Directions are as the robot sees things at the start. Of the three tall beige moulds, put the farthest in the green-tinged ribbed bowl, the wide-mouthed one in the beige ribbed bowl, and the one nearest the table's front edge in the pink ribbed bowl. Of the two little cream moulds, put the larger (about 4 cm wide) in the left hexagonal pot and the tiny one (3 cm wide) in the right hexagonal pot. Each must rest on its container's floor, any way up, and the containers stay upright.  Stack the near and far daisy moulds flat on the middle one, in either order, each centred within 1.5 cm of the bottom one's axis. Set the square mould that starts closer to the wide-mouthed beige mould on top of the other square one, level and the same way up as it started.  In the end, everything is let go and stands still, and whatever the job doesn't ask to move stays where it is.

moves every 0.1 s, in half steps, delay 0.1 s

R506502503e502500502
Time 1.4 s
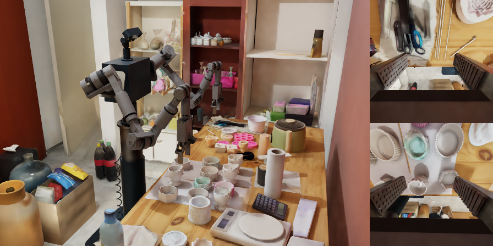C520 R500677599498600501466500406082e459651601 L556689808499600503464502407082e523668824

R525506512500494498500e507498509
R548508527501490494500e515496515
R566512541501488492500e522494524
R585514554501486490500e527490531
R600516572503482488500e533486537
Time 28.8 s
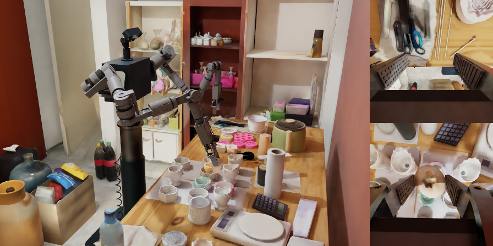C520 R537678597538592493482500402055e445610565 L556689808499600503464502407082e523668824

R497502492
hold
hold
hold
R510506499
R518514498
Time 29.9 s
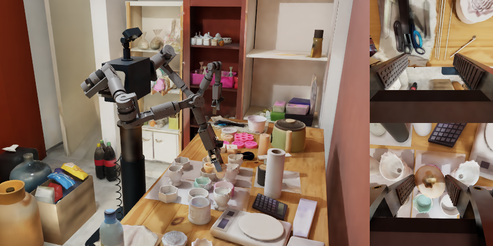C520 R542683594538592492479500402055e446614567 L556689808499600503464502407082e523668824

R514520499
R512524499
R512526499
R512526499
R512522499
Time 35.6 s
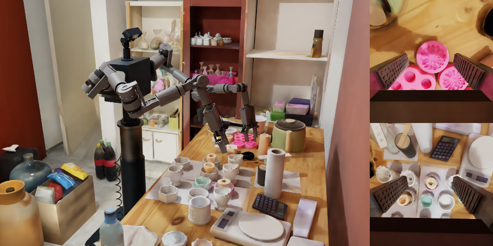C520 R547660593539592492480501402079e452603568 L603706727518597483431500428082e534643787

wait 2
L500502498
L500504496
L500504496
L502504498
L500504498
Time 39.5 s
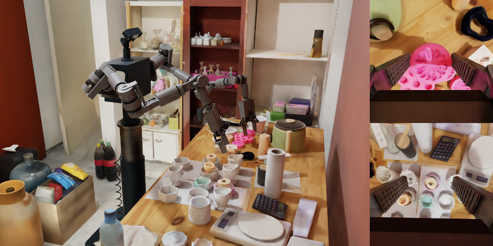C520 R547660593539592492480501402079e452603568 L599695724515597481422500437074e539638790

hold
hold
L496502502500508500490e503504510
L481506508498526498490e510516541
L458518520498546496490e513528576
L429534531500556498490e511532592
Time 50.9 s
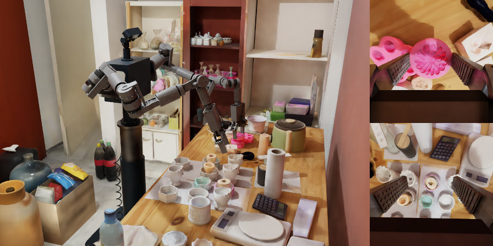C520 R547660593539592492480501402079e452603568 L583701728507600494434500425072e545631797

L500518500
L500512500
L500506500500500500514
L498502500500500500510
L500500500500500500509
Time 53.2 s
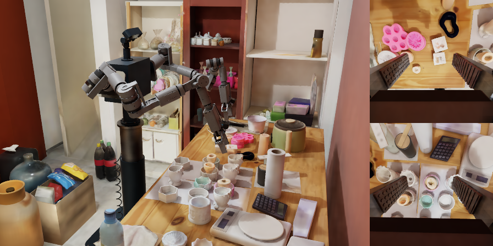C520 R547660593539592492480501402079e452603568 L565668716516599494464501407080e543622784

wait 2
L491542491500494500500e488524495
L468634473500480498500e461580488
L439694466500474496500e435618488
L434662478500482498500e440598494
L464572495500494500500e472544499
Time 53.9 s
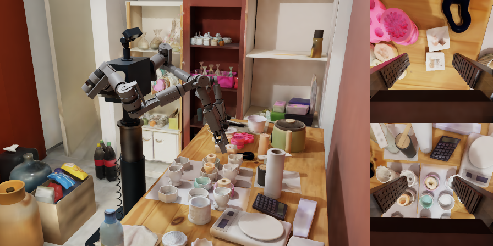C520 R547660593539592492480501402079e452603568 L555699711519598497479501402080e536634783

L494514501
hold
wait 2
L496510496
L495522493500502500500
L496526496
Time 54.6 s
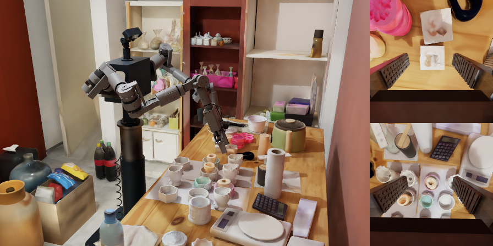C520 R547660593539592492480501402079e452603568 L555702710519598496479500402080e533639783

L500528500e505498507
L500528500e507494507
L502526502
L502524502
L498520502
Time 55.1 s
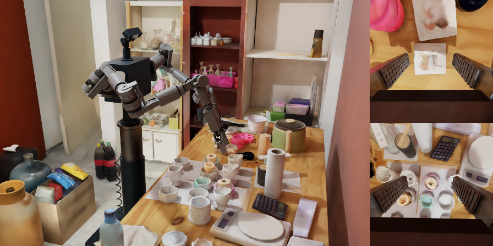C520 R547660593539592492480501402079e452603568 L555709710519598496479500402080e533640784

L498512500
L500506500500500500461e508490503
L500502500500500500461e510488503
L504500502502500500470
L502500500500500500481
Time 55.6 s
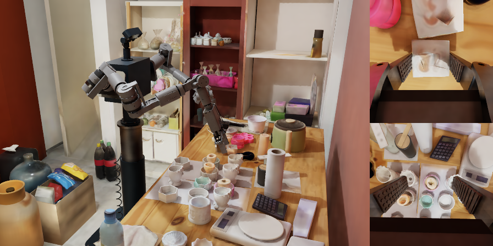C520 R547660593539592492480501402079e452603568 L554711710519598497479501402060e534640785

L500498500500502500481
L498500500500502500481
L502490500
L500480500
L500464498
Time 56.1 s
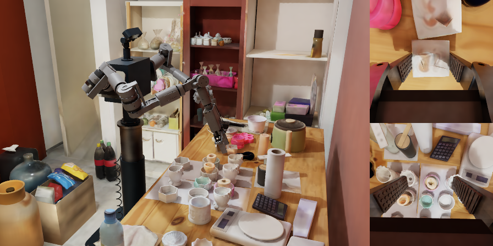C520 R547660593539592492480501402079e452603568 L554710710519598496478500402060e534639784

L500452498
L502434498
L502418498e527448495
L502448496e520462498
L504486498
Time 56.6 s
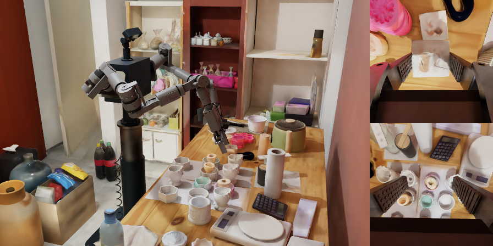C520 R547660593539592492480501402079e452603568 L555694709519598495478500402060e538631783

hold
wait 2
L509502493500496500490e497496492
L530506481500486500490e490486475
L547508474500478500490e486478462
L538504480500482500490e487480469
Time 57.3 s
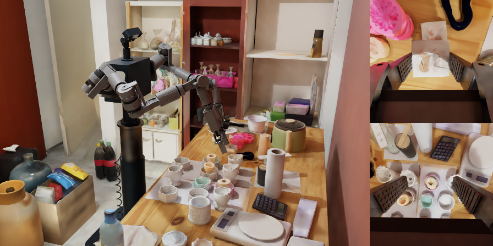C520 R547660593539592492480501402079e452603568 L560696707519598498488501401060e537629780

L517502492500492500490e495490485
L504500498
hold
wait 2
L510502499
L522506496
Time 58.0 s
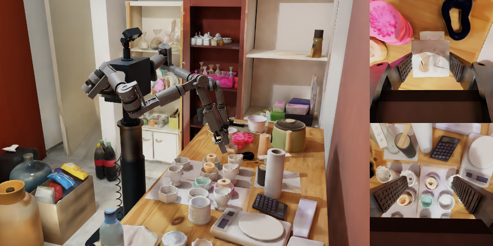C520 R547660593539592492480501402079e452603568 L563696705519598498491500400060e536626777

L528506497
L528506499502500498490
L526506499
L514502497e506484499
L504510500e508490503
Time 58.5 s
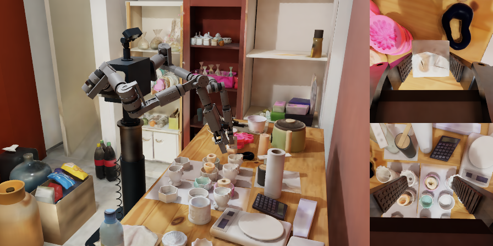C520 R547660593539592492480501402079e452603568 L569698704520598499491501400060e536625775

L502520500
L502518502
L500512502
L500506500500502500514
L500502500500502500511
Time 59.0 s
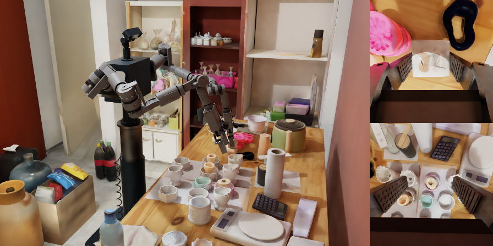C520 R547660593539592492480501402079e452603568 L570701704520598499491501400060e536624776

L500500500500500500509
hold
hold
hold
hold
L500492500500500500512
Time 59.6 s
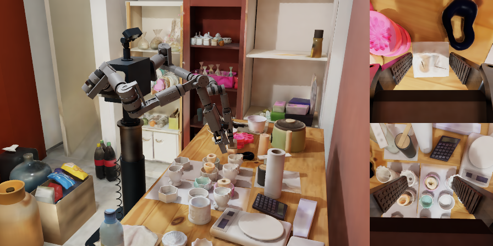C520 R547660593539592492480501402079e452603568 L570701704520598499491501400069e536624775

L500484500500500500512
L500470500500500500510
L500458500
L496428518500498504500e530454521
L494404538499498508500e543444536
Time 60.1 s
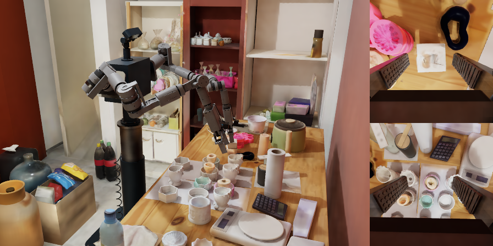C520 R547660593539592492480501402079e452603568 L569694705519598499490501400080e538621777

L497402554499498506500
L491410567499496506500
L494450538
L503488506
hold
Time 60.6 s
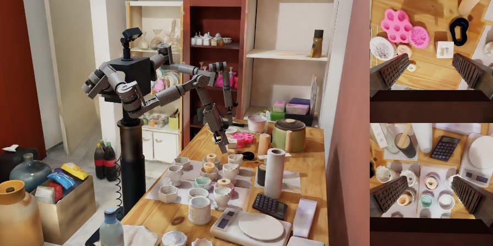C520 R547660593539592492480501402079e452603568 L568674717514599500492501400080e548613789

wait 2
L500514518500500502500e506512517
L496550560499500508500e516544560
L489588611501498514500e523576611
L479604651500494516500e516590648
L466600661500494516500e503586659
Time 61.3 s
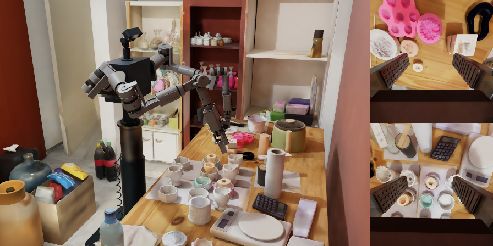C520 R547660593539592492480501402079e452603568 L565686733507600499492500400080e550622802

L464580647503494512500e490566640
L472548598503496506500e487538589
L488520541e494514540
L499504506
hold
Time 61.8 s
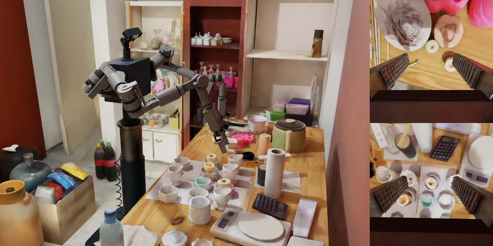C520 R547660593539592492480501402079e452603568 L559701759500600501496501400080e549635828

hold
hold
L498506500500500500460
L496512500500500502460
L496512500500500500464
L496512500500500500484
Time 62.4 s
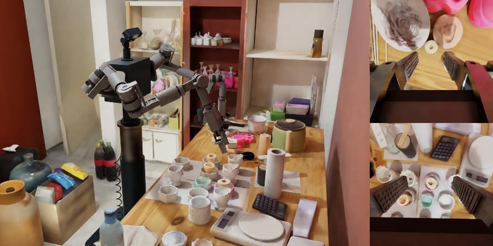C520 R547660593539592492480501402079e452603568 L559702758500600501496501400041e549635828

L498508500
L500508500500500500505
L500510500
L498510500
L498508500
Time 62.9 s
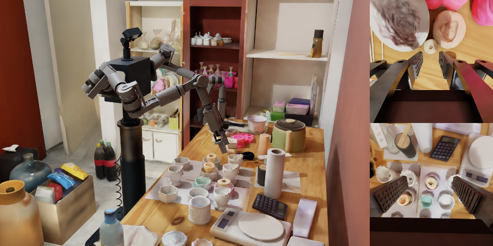C520 R547660593539592492480501402079e452603568 L558704758500600500496500400033e548636828

L500508500
L500506500
L500506502
L500506500
L500506500
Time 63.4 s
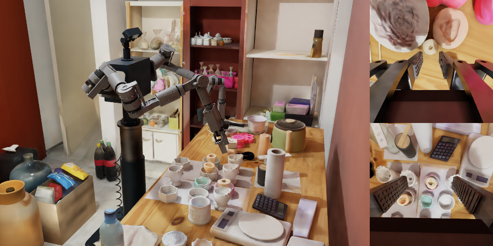C520 R547660593539592492480501402079e452603568 L558706758500600500497500400033e548637828

L500506500
L498506502
L498504500
L500504500
L500506500
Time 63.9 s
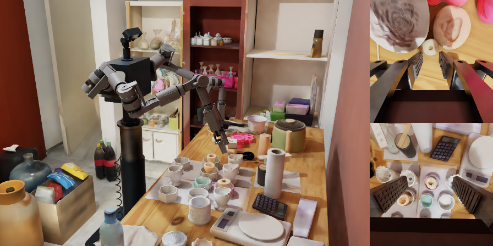C520 R547660593539592492480501402079e452603568 L558707758500600500496500400033e547638828

L500506500
L500504500
L500504500
L500506502
L500504502
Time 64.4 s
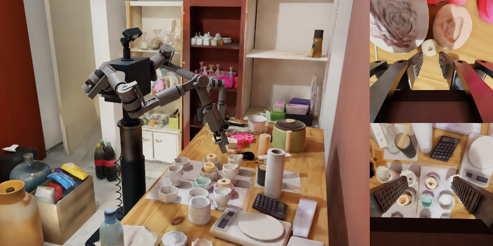C520 R547660593539592492480501402079e452603568 L558708758500600500496500400033e547638828

hold
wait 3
L504502500
L510502499
L512500501
L510500501
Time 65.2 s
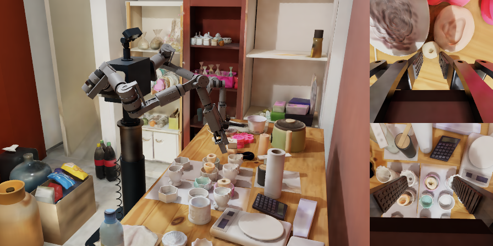C520 R547660593539592492480501402079e452603568 L560709758499600501496501400033e547638828

L506500501500500500492
L502500500500500500492
L500500500500500500494
L500498498500500500495
L500500498500500500495
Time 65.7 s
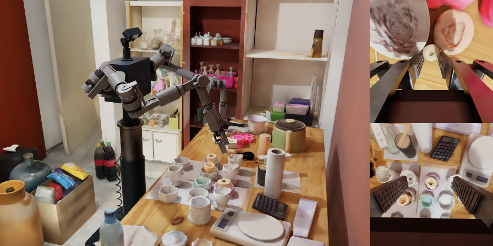C520 R547660593539592492480501402079e452603568 L560709758499600501496501400030e547637828

L500500500500500500495
L498490502500500500505
L496480500
L498464498
L500452498
L502434498
L502420498
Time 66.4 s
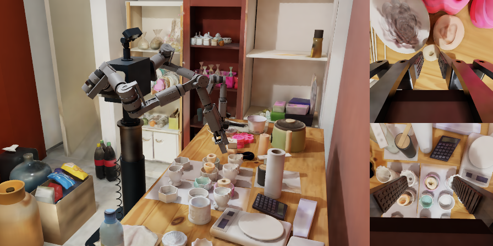C520 R547660593539592492480501402079e452603568 L560701759499600501496501400030e549634827

L490408483498512498500
L475400467498524500500
L484440476498514500500
L499484490
hold
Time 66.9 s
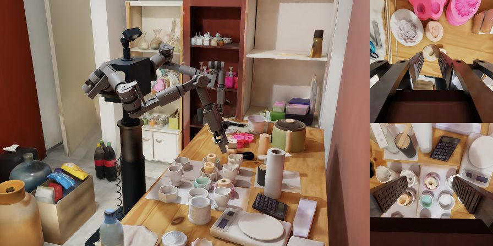C520 R547660593539592492480501402079e452603568 L556681754499600499486499401030e553625819

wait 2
L484514478500508500500e498504480
L443548422502532502500e488512433
L394580371502554502500e473518385
L365594356500564500500e459520367
L365586378500562498500e451518379
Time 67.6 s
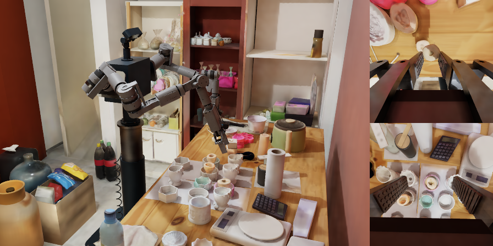C520 R547660593539592492480501402079e452603568 L537696731498600500453499412030e549627805

L407556427500542496500e464510418
L461520472500516498500e485504468
L494504495
hold
hold
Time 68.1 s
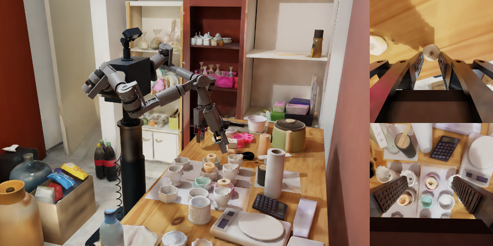C520 R547660593539592492480501402079e452603568 L525704722500600500438500422030e543630791

hold
L502512498
L502524498
L500526502
L500518502
L500512500
L498506500500500500514
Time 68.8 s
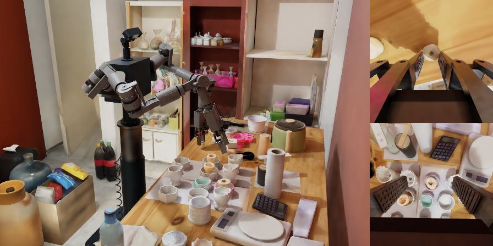C520 R547660593539592492480501402079e452603568 L526708722500600500438500422030e542632792

L498502500500500500511
L500500500500500500508
hold
hold
hold
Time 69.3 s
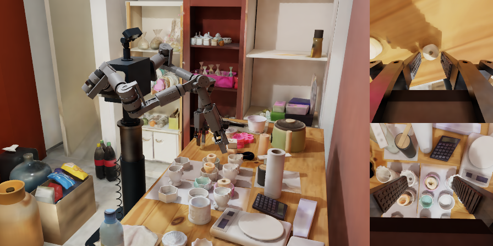C520 R547660593539592492480501402079e452603568 L526708722500600500438500422040e542632792

hold
L500492500500500500540
L500484500500500500540
L500470500500500500531
L500458500500500500512
L511430515
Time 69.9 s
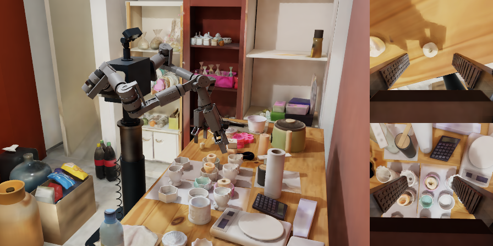C520 R547660593539592492480501402079e452603568 L525703722500600501437500422081e544628793

L521404532
L532402547
L537410558
L538412564
L538412562
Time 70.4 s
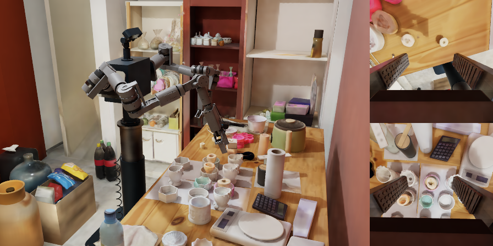C520 R547660593539592492480501402079e452603568 L532681734500600501437501422081e550619799

L525450535
L507486507
hold
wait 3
L511502511500496502500e503502514
L540504542500490504500e511508555
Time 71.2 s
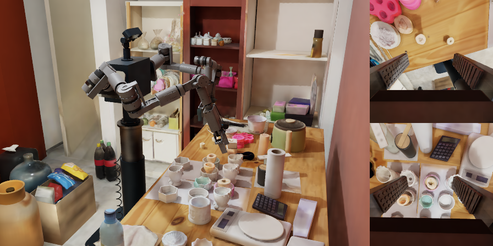C520 R547660593539592492480501402079e452603568 L536672741500600500438500421081e554614811

L572508585498482504500e514512604
L591510623498474504500e510512642
L598510650500472502500e498506661
L592508666502472498500e486498665
L575502660502474496500e475490650
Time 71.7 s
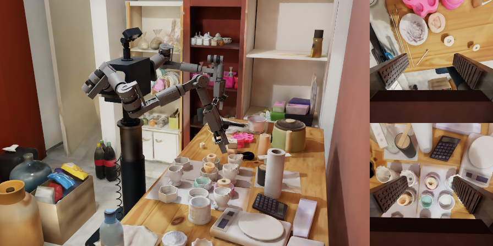C520 R547660593539592492480501402079e452603568 L559674774498600499456499410081e555615839

L552498632502480496500e472486618
L530496585502486498500e479490570
L511498533e492496525
L501500506
hold
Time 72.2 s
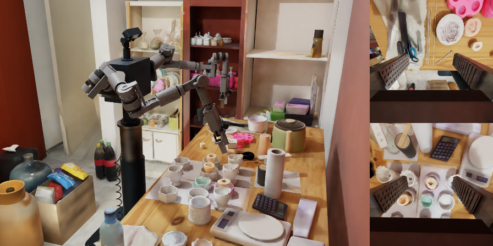C520 R547660593539592492480501402079e452604569 L566673793500600500466500406081e551613859

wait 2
R503504510500498500500e506502505
R517514534502492500500e519512516
R533530570506484501500e537526532
R546542605508476501500e551536549
R553550638508468503500e564542566
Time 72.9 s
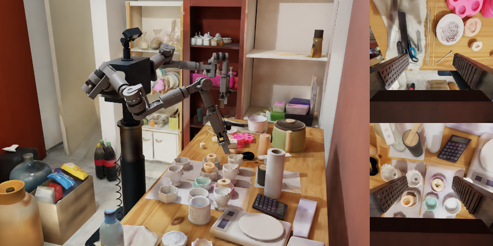C520 R553667607539592500491504400079e459609576 L566673793500600500466500406081e551613859

R554556670508464501500e572546585
R551560702510458501500e575548602
R539558721508454501500e573542618
R525554742504450498500e568538631
R506552750502448498500e559532640
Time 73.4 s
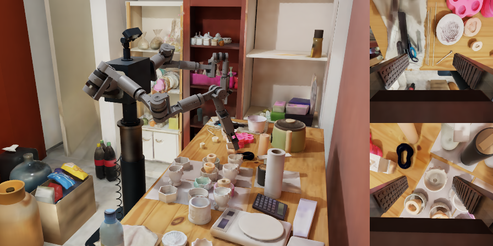C520 R565681653535592518526509404079e475619599 L566673793500600500466500406081e551613859

R488546752502448496500e548524645
R471538740501450494500e534518642
R458532727497450494500e522512641
R448524704497454494500e511506632
R443518677497460492500e503502613
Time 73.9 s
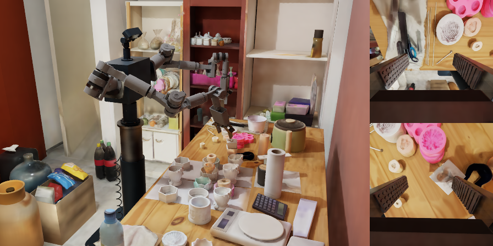C520 R558692721526590534571505430079e486624637 L566673793500600500466500406081e551613859

R446514643497468494500e497500590
R456510602498476496500e495498568
R472504560500486496500e497500536
R490502519e499500514
hold
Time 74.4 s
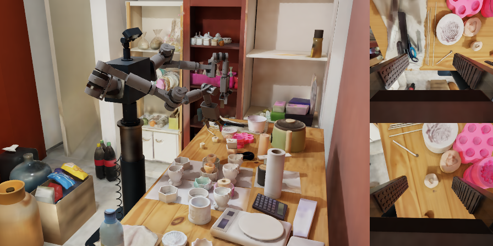C520 R548695744524590537583501444079e486624654 L566673793500600500466500406081e551613859

hold
hold
hold
R502512500500500500486
R502524500500500502486
R502528502498500502489
